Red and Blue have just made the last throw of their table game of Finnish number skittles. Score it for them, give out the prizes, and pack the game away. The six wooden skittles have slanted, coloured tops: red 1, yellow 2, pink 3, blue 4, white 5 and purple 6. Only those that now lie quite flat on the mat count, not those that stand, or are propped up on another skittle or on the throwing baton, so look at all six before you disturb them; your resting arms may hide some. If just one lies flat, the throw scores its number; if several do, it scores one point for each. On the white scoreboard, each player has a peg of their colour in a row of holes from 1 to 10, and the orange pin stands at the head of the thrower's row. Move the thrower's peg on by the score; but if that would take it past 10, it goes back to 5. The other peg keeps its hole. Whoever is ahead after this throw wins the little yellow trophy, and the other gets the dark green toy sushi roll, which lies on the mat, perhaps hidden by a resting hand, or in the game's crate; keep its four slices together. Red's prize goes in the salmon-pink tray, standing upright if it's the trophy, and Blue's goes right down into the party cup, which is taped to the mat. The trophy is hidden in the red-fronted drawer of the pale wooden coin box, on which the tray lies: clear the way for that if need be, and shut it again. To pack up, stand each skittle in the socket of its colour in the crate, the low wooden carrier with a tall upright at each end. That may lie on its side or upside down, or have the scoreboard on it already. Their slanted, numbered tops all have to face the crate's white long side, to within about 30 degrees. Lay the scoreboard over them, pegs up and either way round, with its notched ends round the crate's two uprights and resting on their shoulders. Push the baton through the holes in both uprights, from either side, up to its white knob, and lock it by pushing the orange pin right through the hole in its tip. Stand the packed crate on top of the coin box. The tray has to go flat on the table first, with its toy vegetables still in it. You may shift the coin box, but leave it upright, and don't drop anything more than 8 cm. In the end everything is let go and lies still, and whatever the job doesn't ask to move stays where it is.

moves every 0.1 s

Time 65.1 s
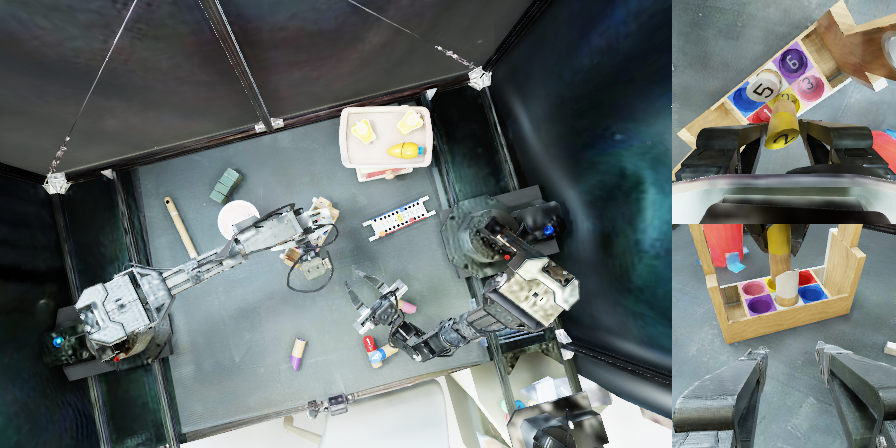C584 R509724242433531568571501570029 L480730269502600501592497540026

L498515499499500503490
L498515499
L498516499499500503490
L498518499498500503490
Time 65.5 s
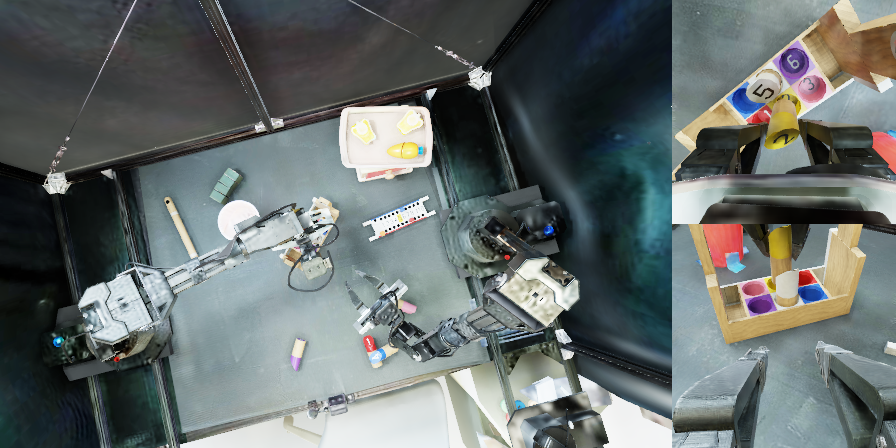C584 R509724242433531568571501570029 L480731269502600501592498540026

L498516499498500503490
L498517499498500503490
L500500500500500500490
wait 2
L500502500
L498499498
L497496497
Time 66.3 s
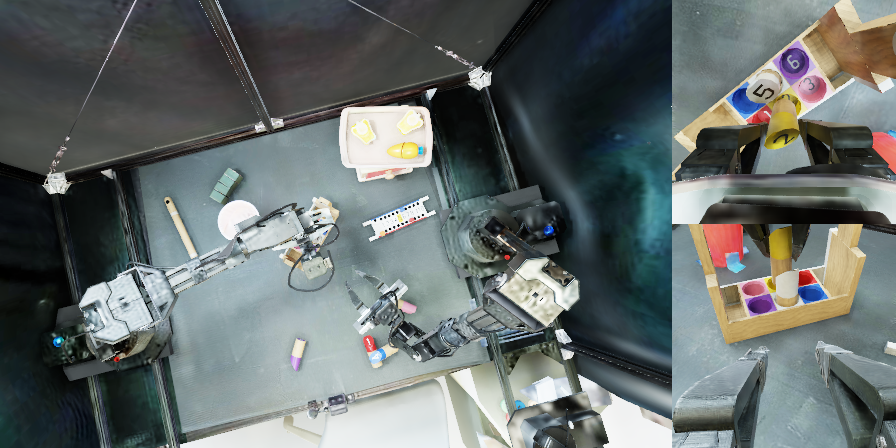C584 R509724242433531568571501570029 L480731269502600501592498540026

L497496497
L497499497
L497502497
L497503497
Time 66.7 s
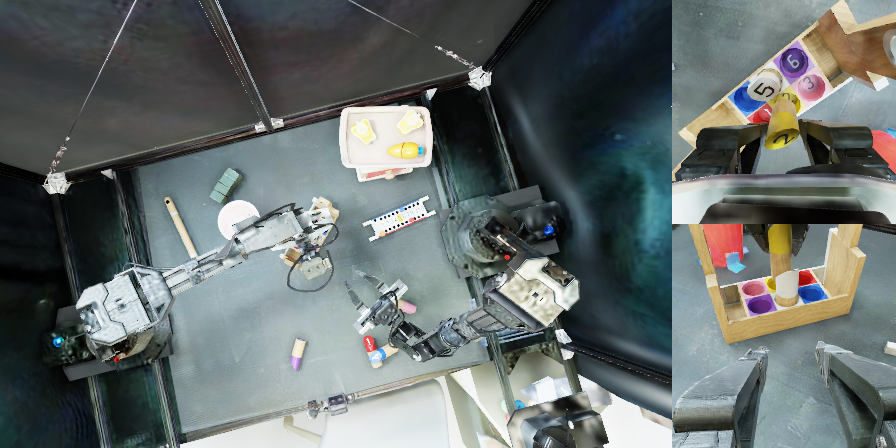C584 R509724242433531568571501570029 L480729269502600501592497540026

L497502498
L498501499
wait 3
L500500498
L500500497
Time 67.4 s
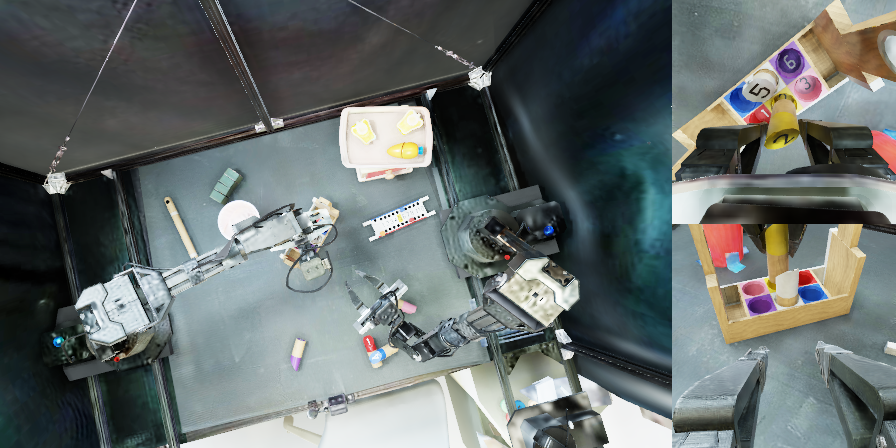C584 R509724242433531568571501570029 L479730269502600501592498540026

L500501497
L501503497
L502503498
L502503498
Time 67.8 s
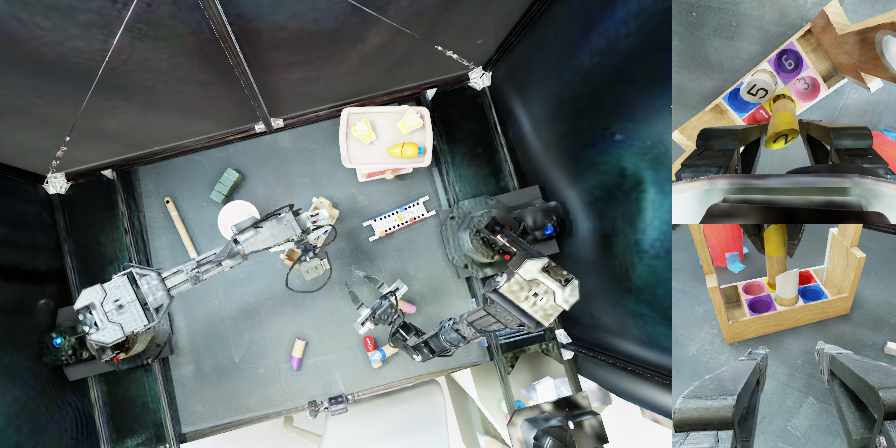C584 R509724242433531568571501570029 L479730269502600501592498540026

L502504498
L502505498499500501490
L502507498
L502509498
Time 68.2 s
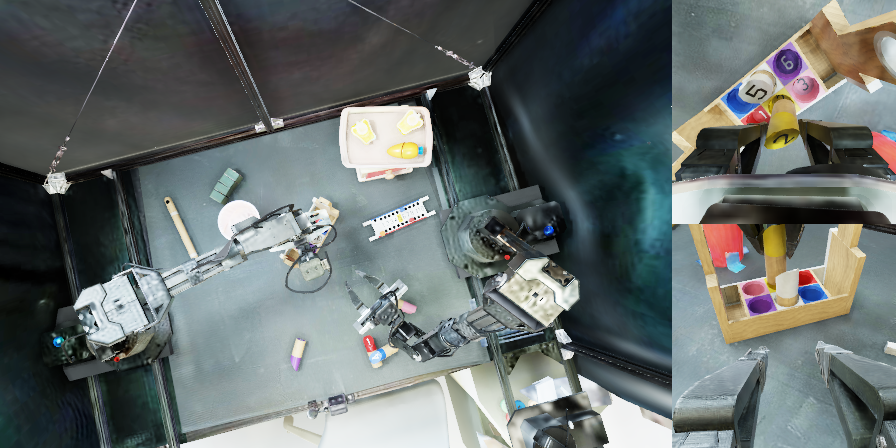C584 R509724242433531568571501570029 L479730268501600501592498540026

L503511499
L502511498
L502513499499500502490
L501514498
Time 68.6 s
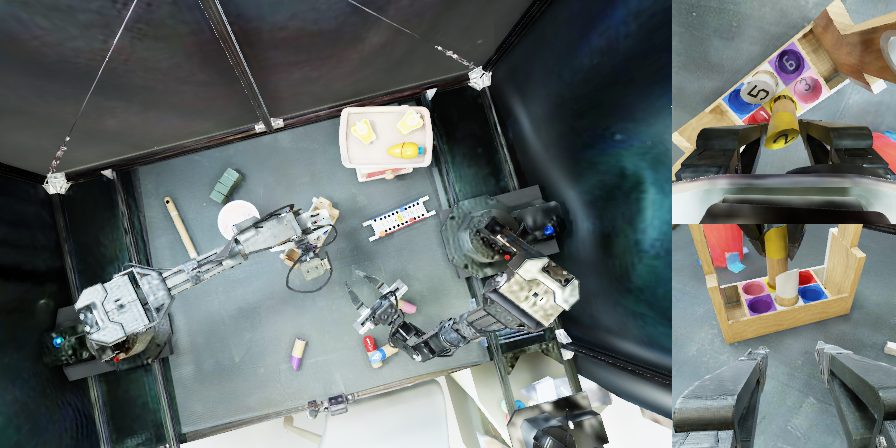C584 R509724242433531568571501570029 L479731269502600501592498540026

L501515498
L501513498
L502513499
L501515499499500503490
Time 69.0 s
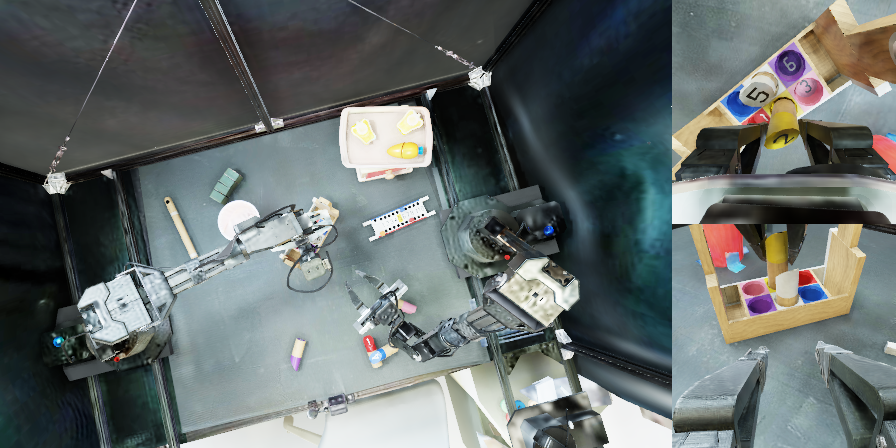C584 R509724242433531568571501570029 L479733268501600500592499540026

L501516499499500503490
L501514499
L502512500
L501513500
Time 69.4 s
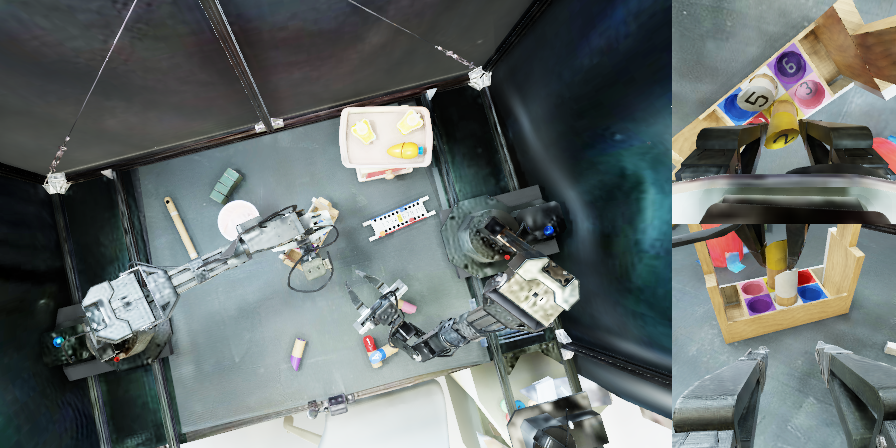C584 R509724242433531568571501570029 L479735268500600500592500540026

L502515499
L501513499
L500512499
L500511498
L500510499
L500510499
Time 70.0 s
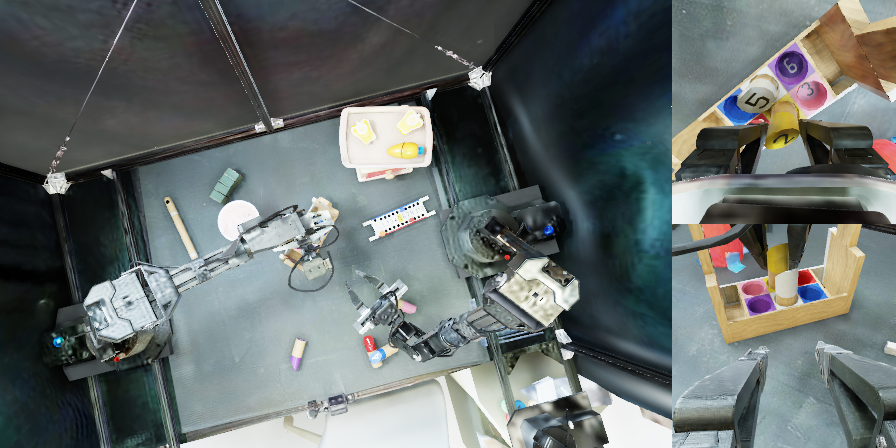C584 R509724242433531568571501570029 L479736269500600500592500540026

L500510499
L500507499
L500504499
L501502499
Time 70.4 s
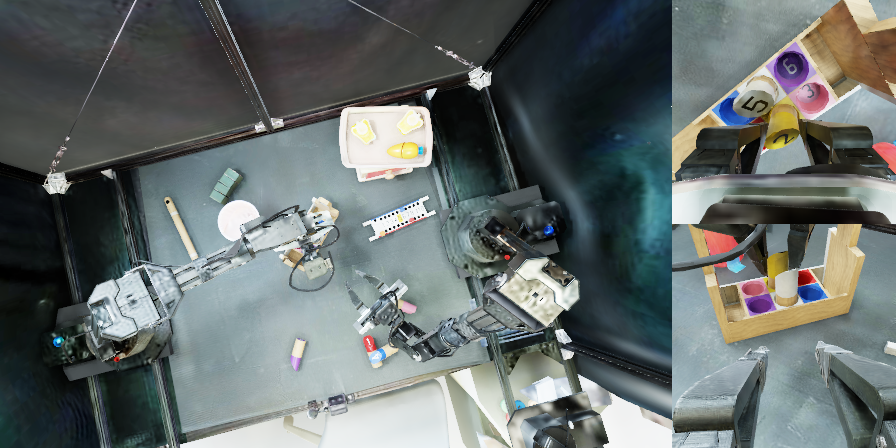C584 R509724242433531568571501570029 L479738268499600500592501540026

hold
hold
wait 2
L500500500499500501514
hold
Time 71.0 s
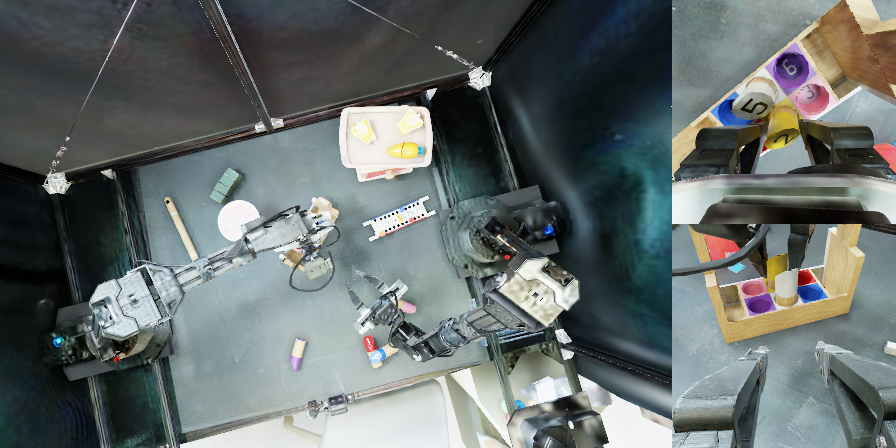C584 R509724242433531568571501570029 L479739268498600499592502540032

hold
L502498500500500499493
L501498501500500499491
L501498501500500499494
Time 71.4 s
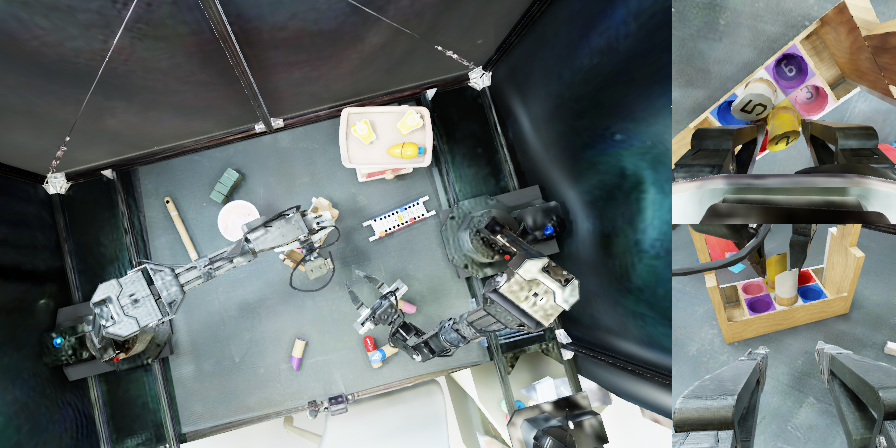C584 R509724242433531568571501570029 L479739268498600499592502540031

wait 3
L500492501501500499500
L500484501502500498500
L500476501502500497500
L500471501502500496500
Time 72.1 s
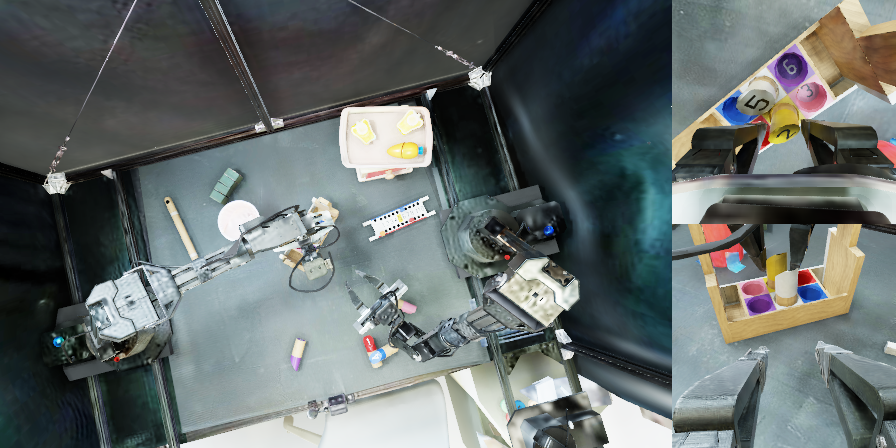C584 R509724242433531568571501570029 L479735268500600500592500540030

L499471500502500496500
L499471500502500496500
L499466499502501497500
L498462498502502498500
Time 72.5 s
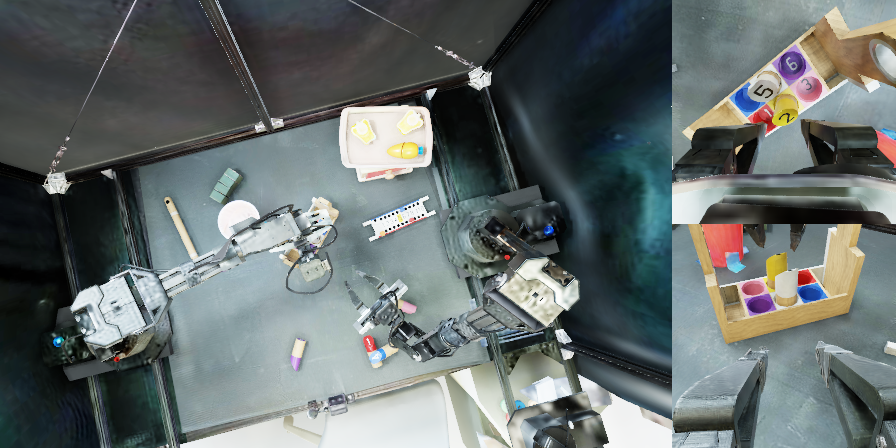C584 R509724242433531568571501570029 L479726268503600502592497540030

L499447489503505498500
L499435481504508498500
L498430464504511499500
L496431453504512499500
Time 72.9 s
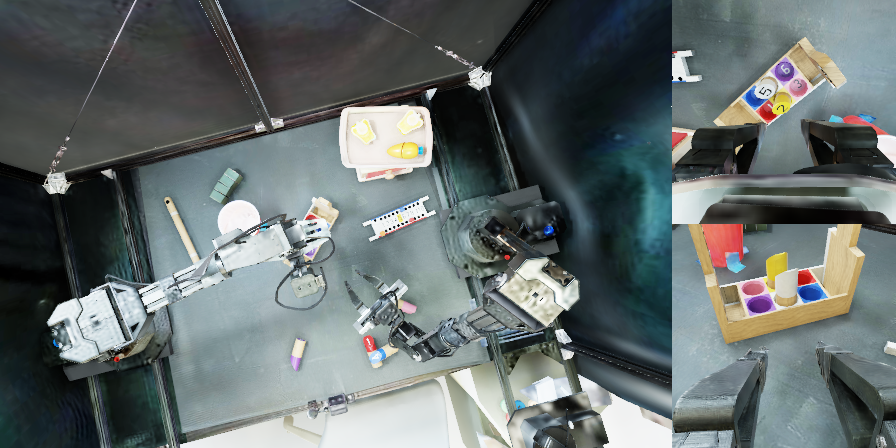C584 R509724242433531568571501570029 L479706261504600504595495532030

L494440441504514499500
L493449434505515500500
L492465428505516500500
L490479424505515501500
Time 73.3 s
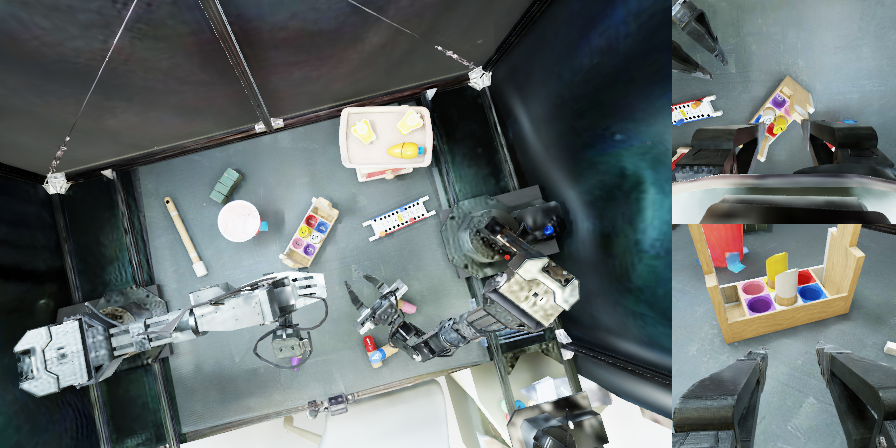C584 R509724242433531568571501570029 L478689238507599509599492514030

L490498422504515501500
L490512423504515501500
L491529427505515501500
L491540432505514501500
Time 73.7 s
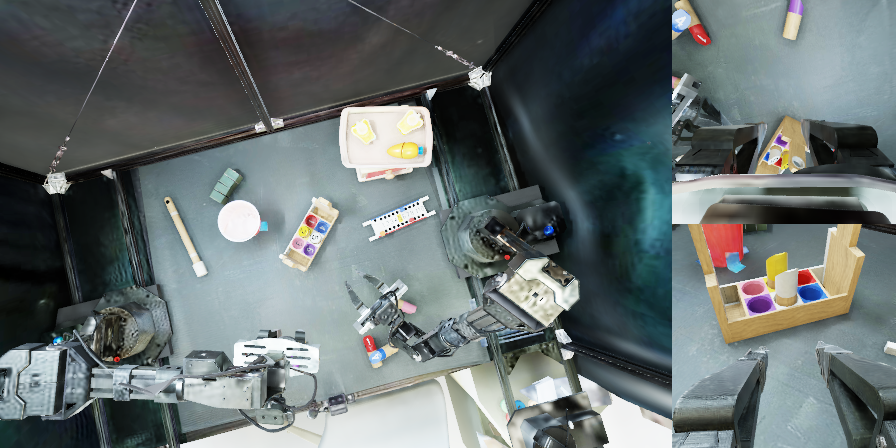C584 R509724242433531568571501570029 L476694210508599512600492495030

L493552440505513501500
L493559446504512501500
L494567456504512501500
L495574463504511502500
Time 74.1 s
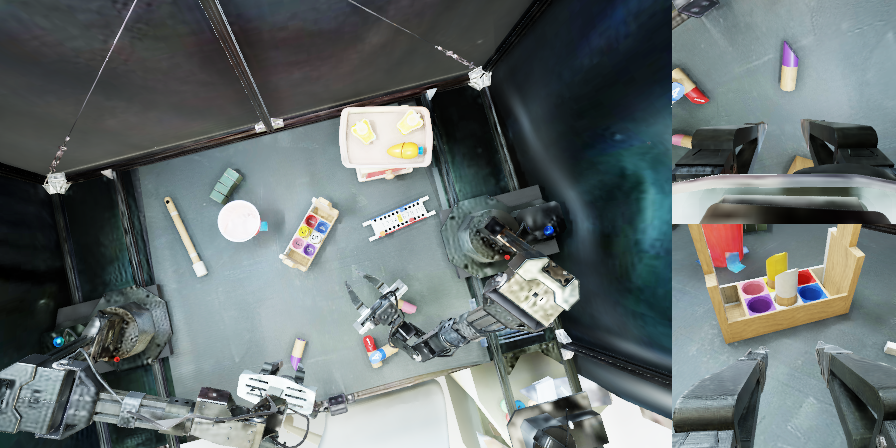C584 R509724242433531568571501570029 L475712191511598514598492480030

L497570477504509502500
L497564486504507502500
L497549496503504502500
L497538501502503502500
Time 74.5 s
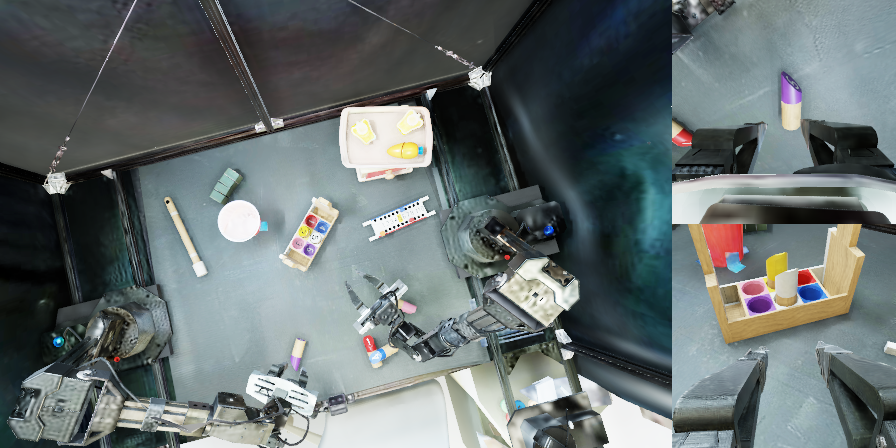C584 R509724242433531568571501570029 L475730186512598516596492472030

L496523502502502502500
L496515502
L495509503
L495509502
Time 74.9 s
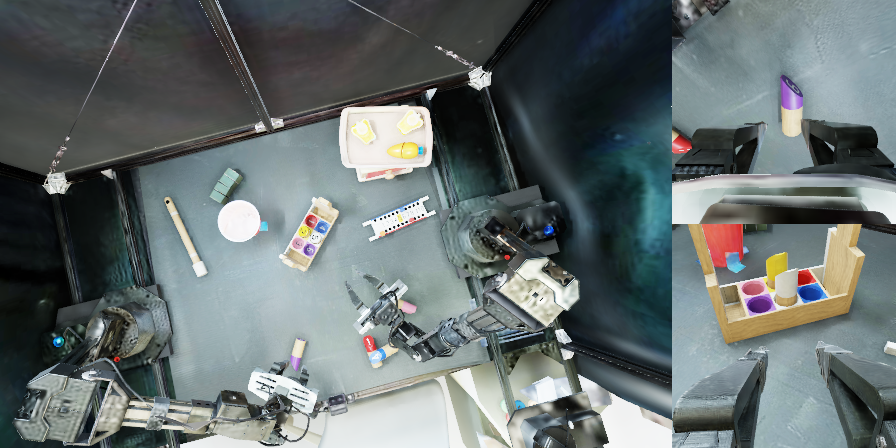C584 R509724242433531568571501570029 L476733186513598516595492471030

L495509502
L495508502
L496506501
L498504500
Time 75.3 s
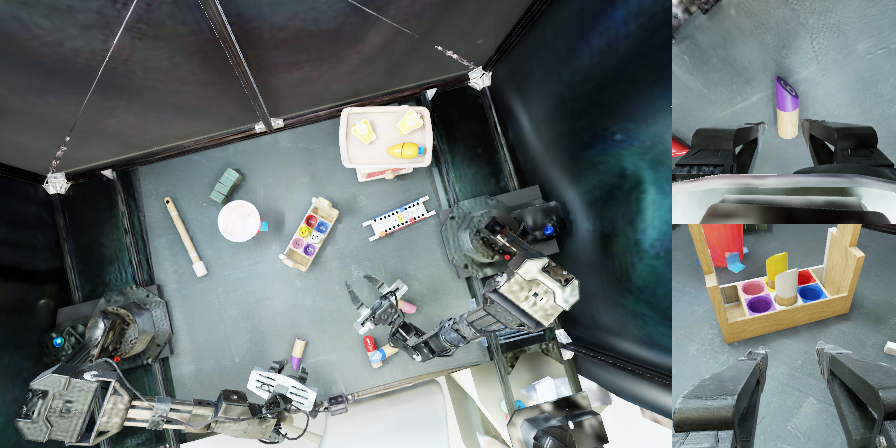C584 R509724242433531568571501570029 L475734187511598517596494471030

L499502500
hold
hold
hold
L501510502501500501516
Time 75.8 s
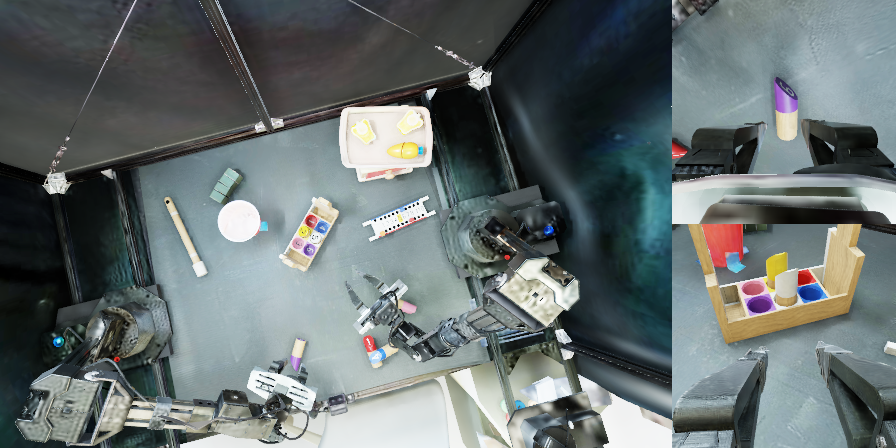C584 R509724242433531568571501570029 L474735187511598517595495471033

L503520504501500502516
L503527506501500503510
L503529508502500503500
L503525509502499503500
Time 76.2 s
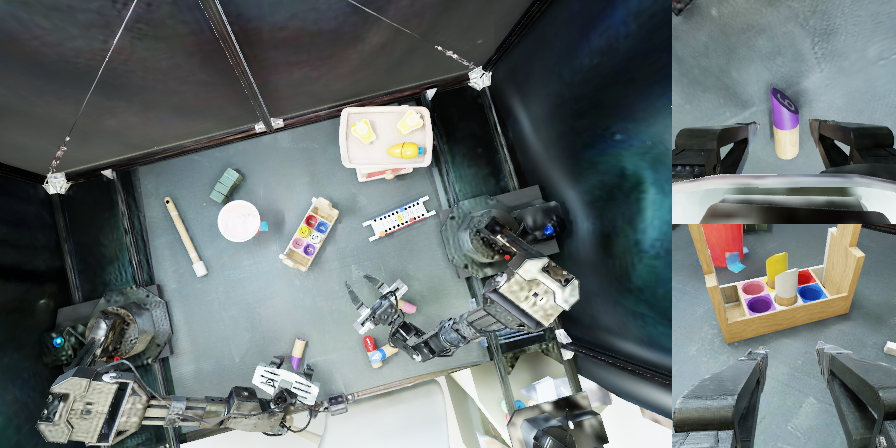C584 R509724242433531568571501570029 L475744187507598519595499469045

L503521509
L503511506
L504503505
L503501504
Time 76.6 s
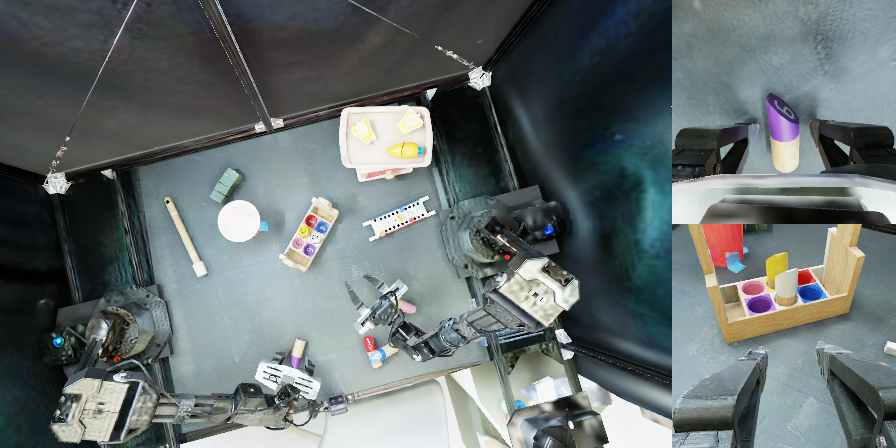C584 R509724242433531568571501570029 L475748188506598520595500470045

L503500504
L503500504
L503500504
L502500504
L502501504
L501501503
L501501503
L501501503
L501501503
L501500502500499500460
L500500502500500500460
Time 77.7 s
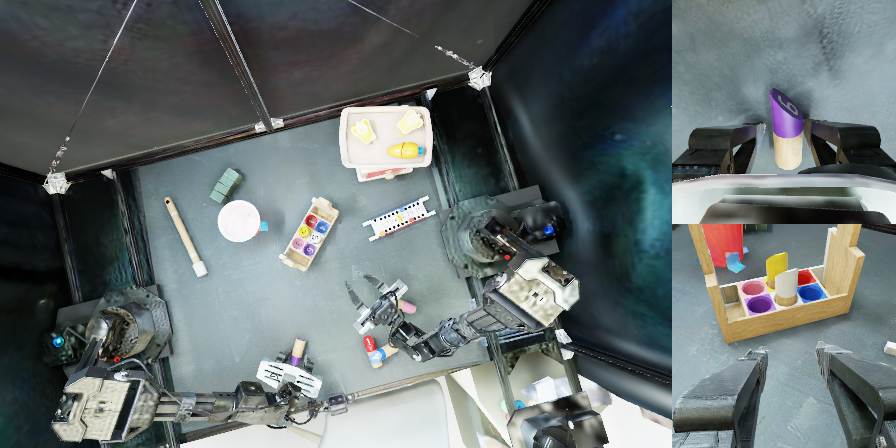C584 R509724242433531568571501570029 L476748189507598520596499471028

L499500501500500501468
L498500499500500501478
L498500500500500501478
L498500500500500500478
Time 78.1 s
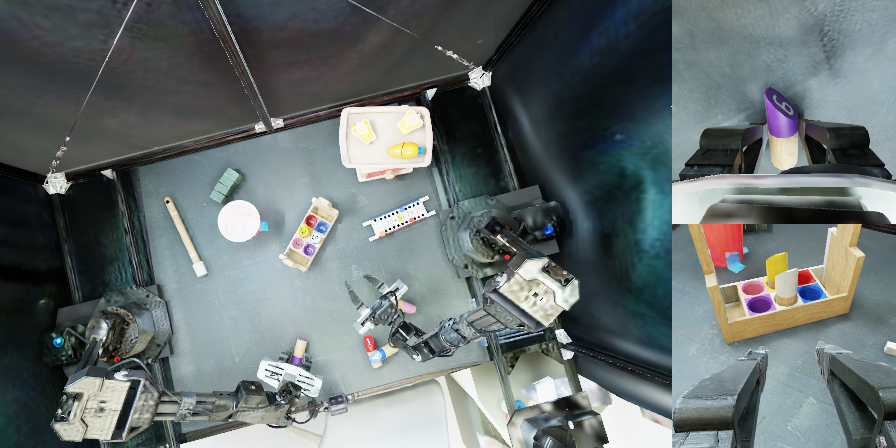C584 R509724242433531568571501570029 L476748189507598520596499471023

L498488498
L497475496500501501490
L500462499
L507451500499502497490
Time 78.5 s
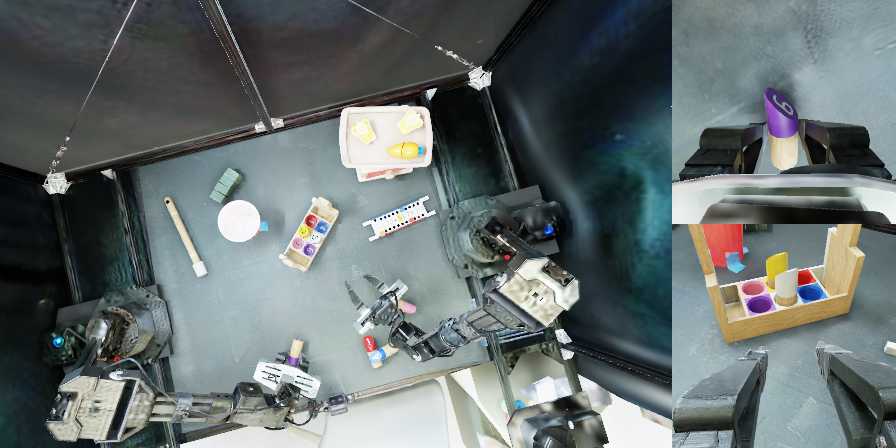C584 R509724242433531568571501570029 L474743190502598521596504471023

L513457506490495493490
L515466510480488489490
L517475513472482486490
L515481512468479485490
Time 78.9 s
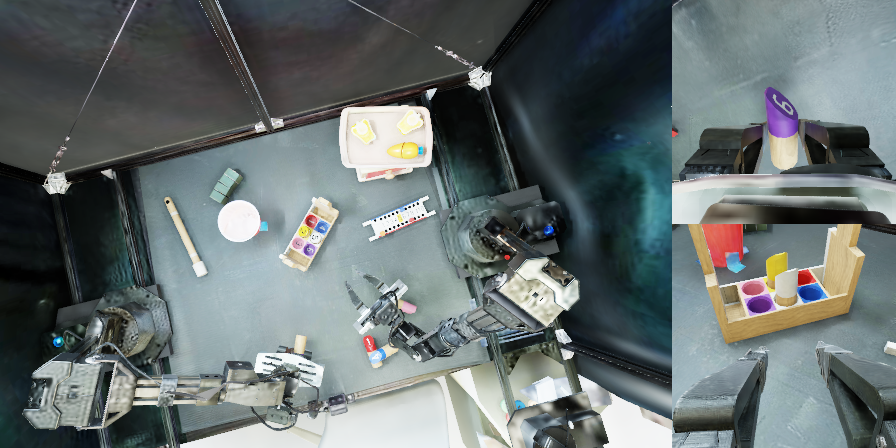C584 R509724242433531568571501570029 L478735194511599499599489487023

L512485509466478485490
L512486507465478485490
L512486506465477485490
L513487507465476485490
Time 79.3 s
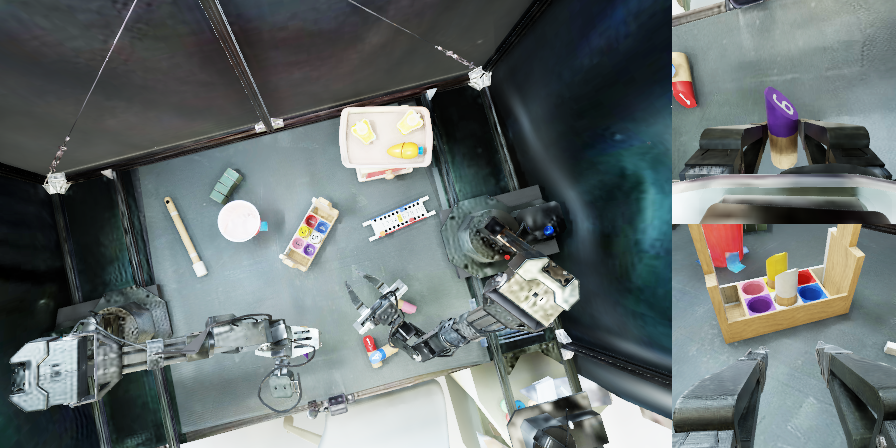C584 R509724242433531568571501570029 L481733199531589465595475520023

L513488508465476486490
L512489509465476486490
L512491509465475487490
L511495509464475488490
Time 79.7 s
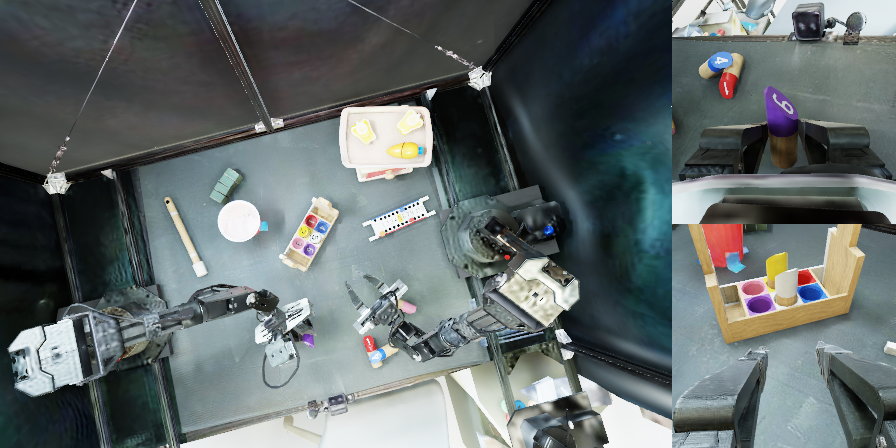C584 R509724242433531568571501570029 L485731203557563446580475555023

L511497509464476489490
L510498510464477489490
L511499512467479489490
L511501512471481490490
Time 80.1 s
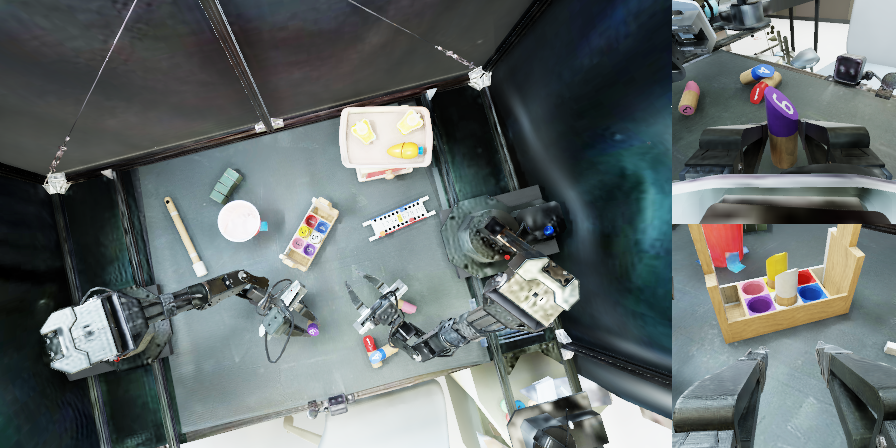C584 R509724242433531568571501570029 L488732207576535445562491578023

L509508511482489493490
L507514509491495496490
L505509505497499498490
L504501502
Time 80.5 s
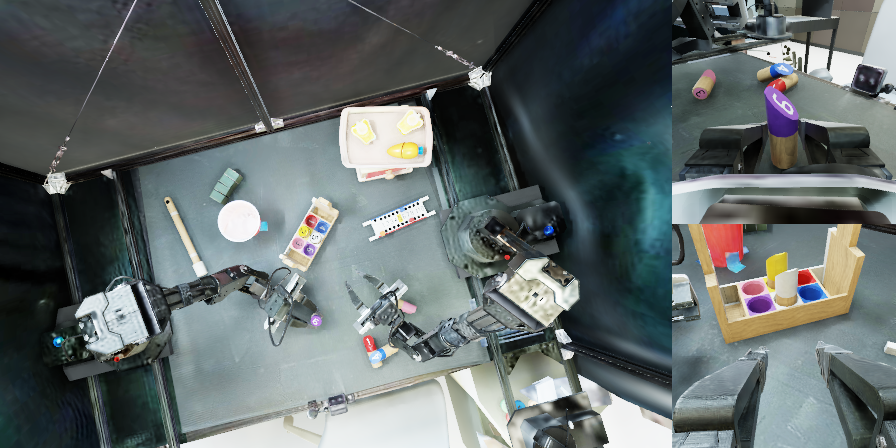C584 R509724242433531568571501570029 L490737211583523449552502585023

L503496498
L502495497
L502495497
L502495497
L502495497
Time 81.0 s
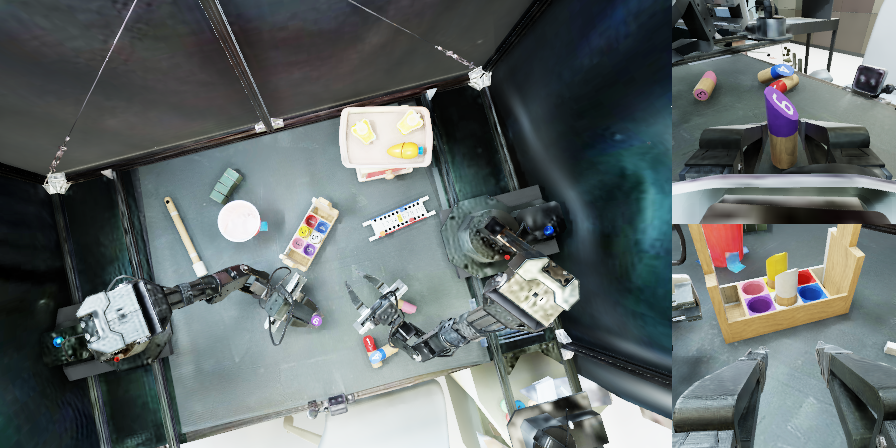C584 R509724242433531568571501570029 L490736211583522448553502585023

L502496498
L501497498
L501497498
L500498497
L500499498
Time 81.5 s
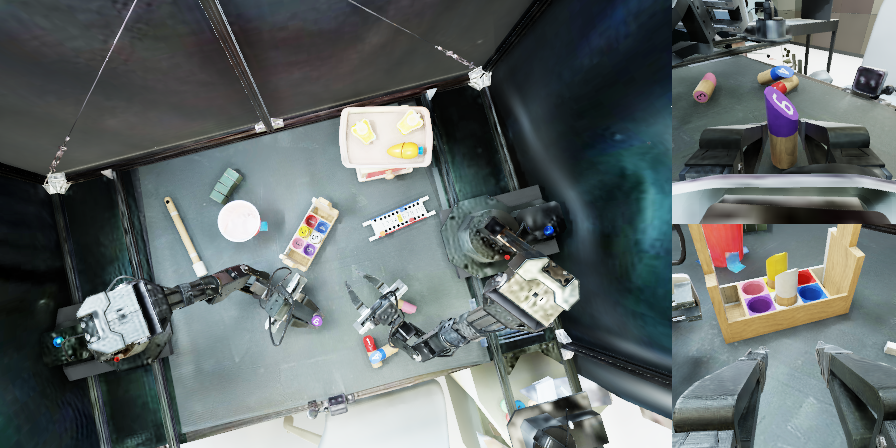C584 R509724242433531568571501570029 L491736211583522448553501585023

L500498499
hold
hold
hold
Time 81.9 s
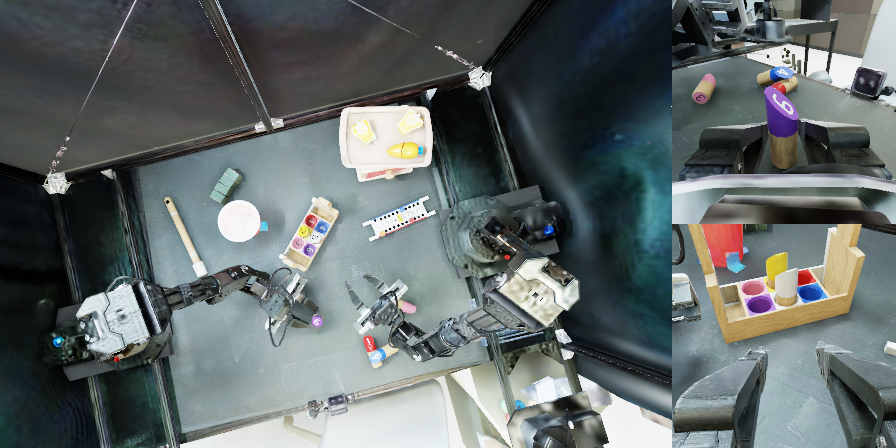C584 R509724242433531568571501570029 L491736211583521448553501585023

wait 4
L500502500
L499505500501500500490
L499507499502500499490
L499509499
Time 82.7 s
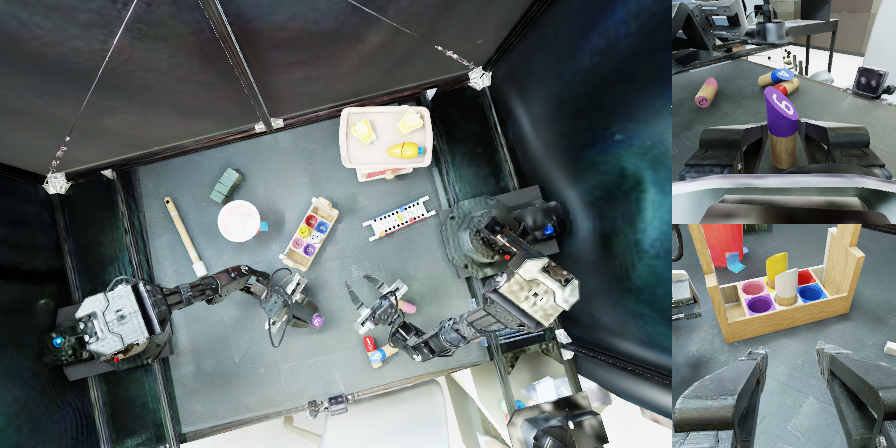C584 R509724242433531568571501570029 L491735211583521449553498585023

L498512498501500500490
L497514497
L497513497500500501490
L497511497
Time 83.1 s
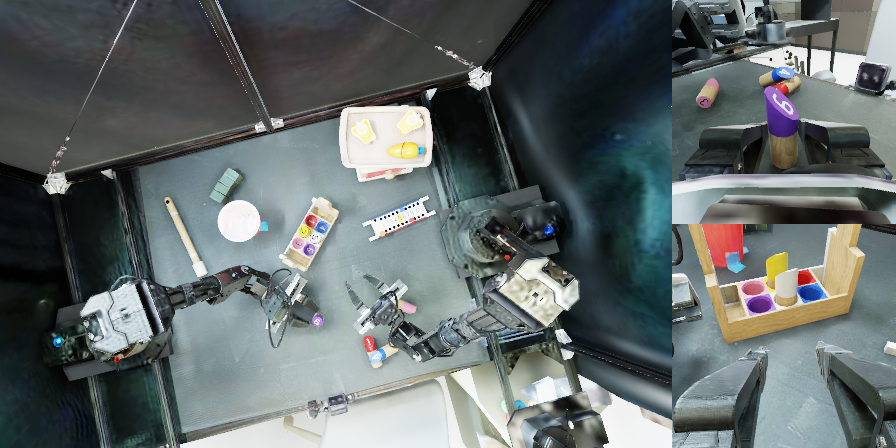C584 R509724242433531568571501570029 L491736211584520449553495585023

L497510497
L497510497
L497509497
L497507497
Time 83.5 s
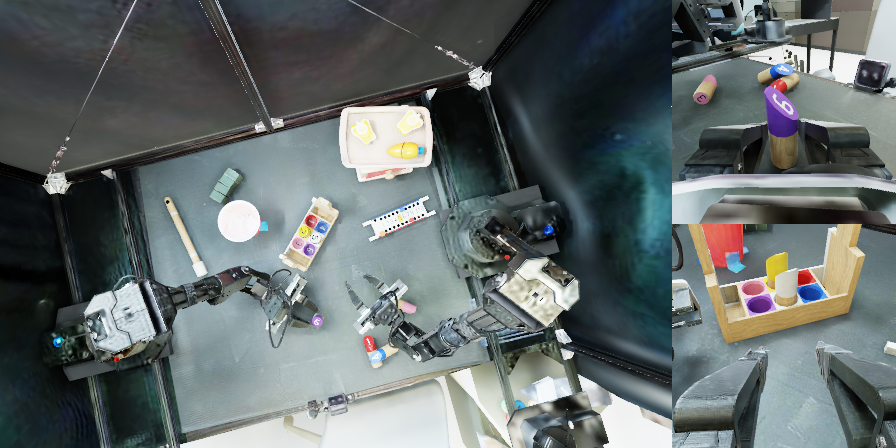C584 R509724242433531568571501570029 L491738211583521449553496585023

L498504499
L499502500
hold
hold
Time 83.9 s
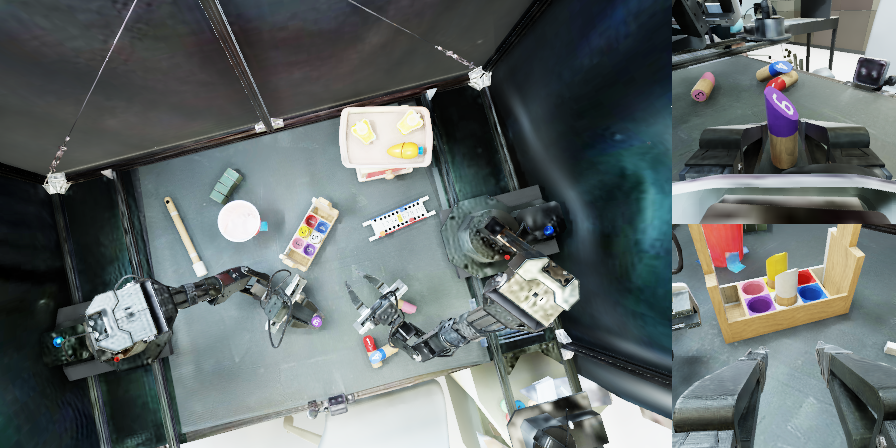C584 R509724242433531568571501570029 L491739210583521449553497585023

R500500499500500500517 L500501500500500500524
R501500500500500500517 L500501500500500500524
R501500500500500500510 L500500500500500500520
hold
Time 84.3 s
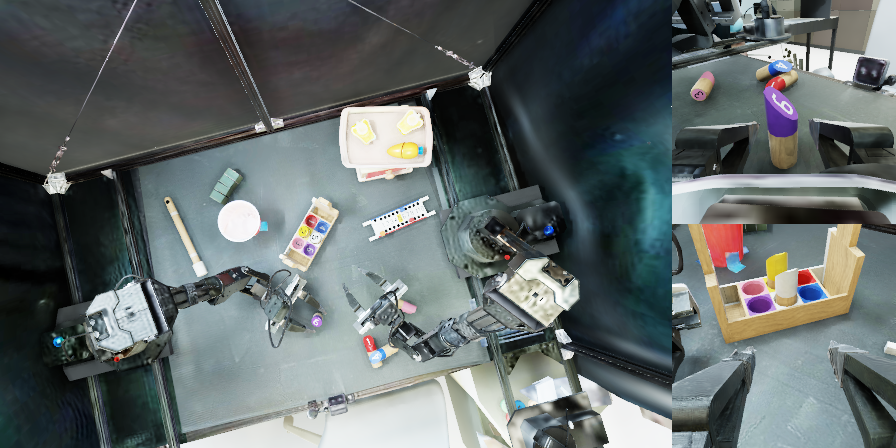C584 R509724242433531568571501570045 L491739210583521449553497585045

hold
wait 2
R512503494499497499500 L492497506
R522506488498494497500 L483495511499500499500
R540509478495490495500 L477492517499499498500
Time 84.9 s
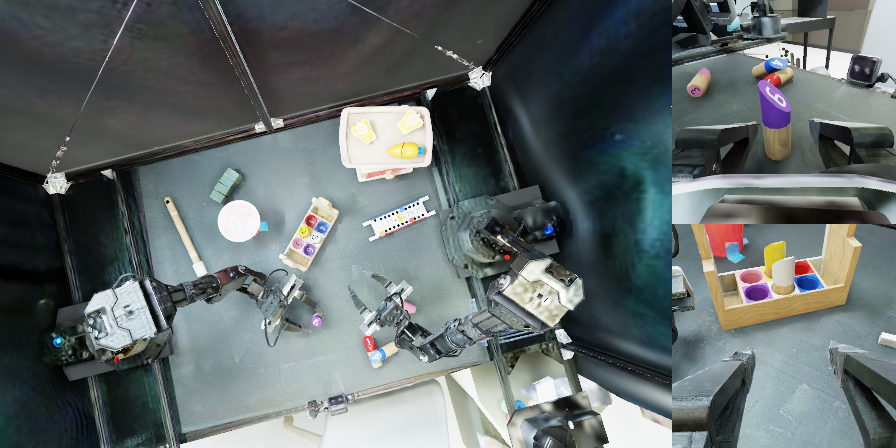C584 R512725240432532566570499572045 L488739210582521448554498584045

R551510472493488494500 L475489522500498497500
R560512468493486493500 L473487521500494502500
R563513467493486492500 L472485519499490508500
R565515468493485492500 L464478519499485517500
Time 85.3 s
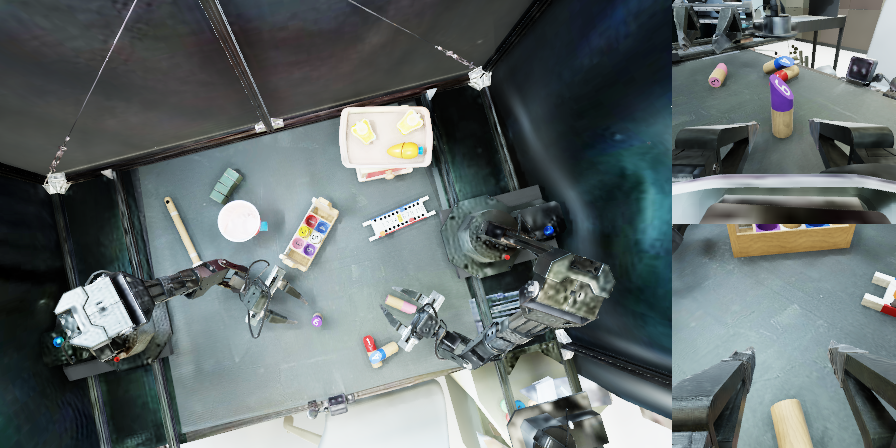C584 R534730228425544550556500583045 L477735217585525454547502588045

R564516468492485491500 L456473520499480524500
R558517472493486491500 L451468521499478527500
R551518477493486492500 L449468519500479527500
R533518485494488493500 L453471518501481524500
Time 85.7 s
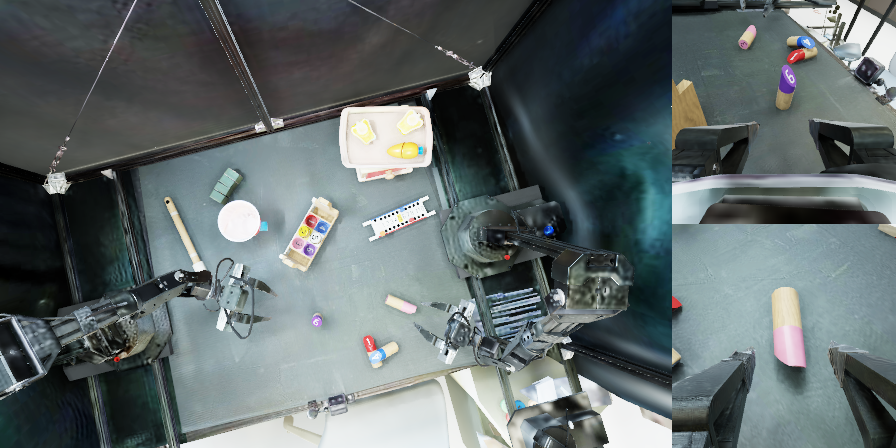C584 R553736218423555532540503592045 L461724222582551473520518596045

R518518492495489493500 L457474518502483521500
R506511498497494496500 L461476516503485519500
R502505500498497498500 L463478517504487519500
L462474518504486520500
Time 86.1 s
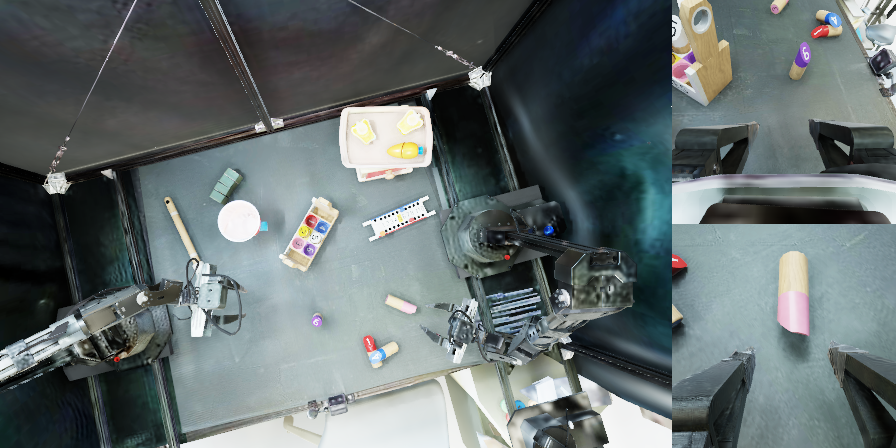C584 R556739216423559525534505594045 L446715225570570486496523597045

L460469520504485522500
L455464522504484524500
L452461523503483526500
L451459523503481527500
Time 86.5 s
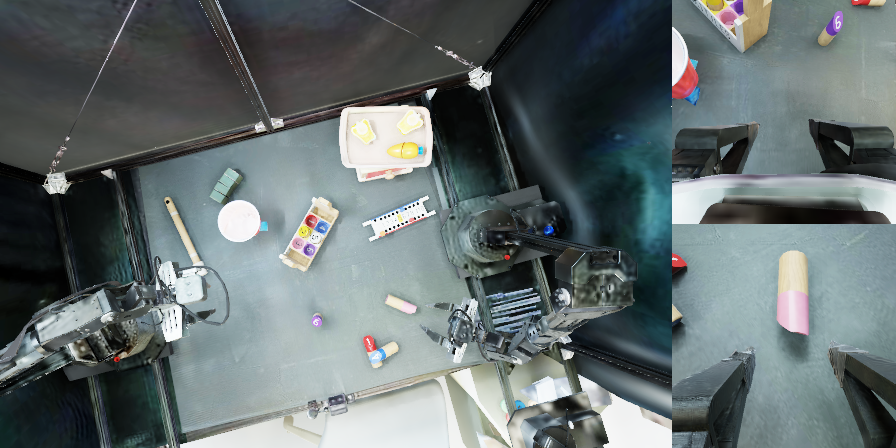C584 R556739216423560524533505594045 L430704230547588498470519593045

L450458522502479528500
L455462520501480526500
L460465518501482524500
L472474515501486518500
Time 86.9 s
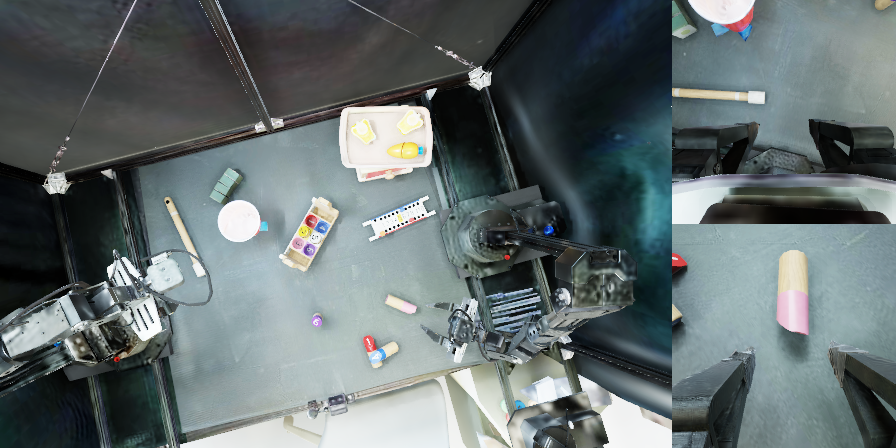C584 R556739217423560524533505594045 L413692234518598504446506584045

L482481513501488514500
L493489510501492507500
L500494508501496503500
L504497507
